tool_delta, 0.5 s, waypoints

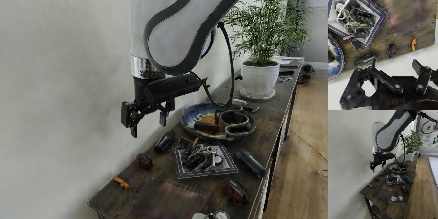R -63 301 511, -11 99 11, -80 -3 -60, 88. Camera 431, -3 42 90, 100 7 0

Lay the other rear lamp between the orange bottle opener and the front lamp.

R582478454499506501501
